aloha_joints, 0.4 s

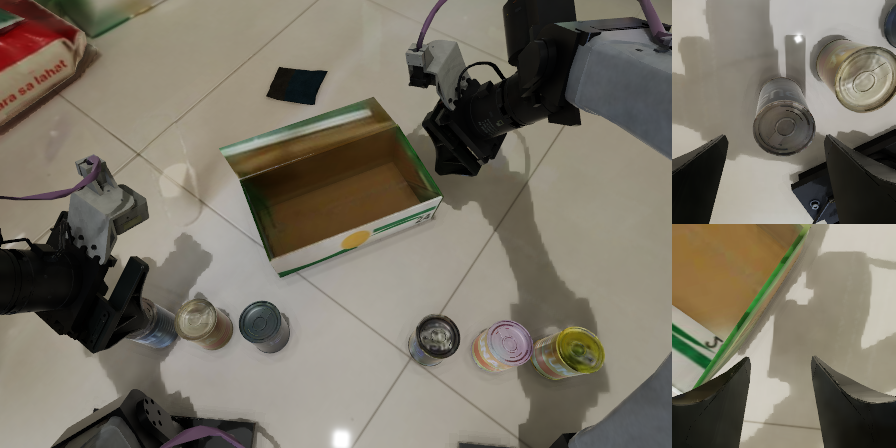R joints 9 109 82 -41 -29 -50, 407 -109 97, 25 53 -81, 90 -43 0, 45. L joints 36 60 45 -67 24 63, 154 292 114, 35 -25 -90, -49 -87 5, 72. Camera 50 4 577, 44 7 -90, 8 -100 -4
[0.631, 1.047, 0.789, -1.161, 0.427, 1.098, 0.83, 0.149, 1.909, 1.437, -0.715, -0.509, -0.877, 0.52]

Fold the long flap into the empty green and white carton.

[0.610, 1.270, 0.930, -1.119, 0.705, 1.303, 0.83, 0.255, 1.807, 1.467, -0.759, -0.218, -0.423, 0.53]
